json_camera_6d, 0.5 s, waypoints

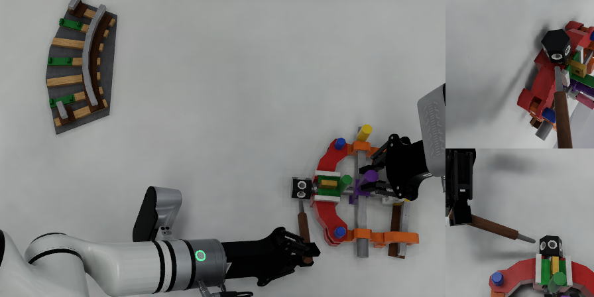R 210 42 724, -52 31 80, -1 -94 35, 18. L 112 142 679, 87 4 48, 34 -77 -54, 13. Camera 790, 0 -35 -93
{"right": {"position": [0.210, 0.042, 0.724], "rotation": [-0.857, -0.171, -0.487, -0.014, -0.935, 0.354], "gripper": 0.018}, "left": {"position": [0.112, 0.142, 0.679], "rotation": [-0.350, -0.639, 0.685, 0.338, -0.768, -0.544], "gripper": 0.013}}

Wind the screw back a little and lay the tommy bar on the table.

{"right": {"position": [0.210, 0.042, 0.724], "rotation": [-0.857, -0.171, -0.486, -0.015, -0.935, 0.355], "gripper": 0.000}, "left": {"position": [0.112, 0.104, 0.660], "rotation": [-0.395, -0.306, 0.866, 0.119, -0.952, -0.281], "gripper": 0.000}}
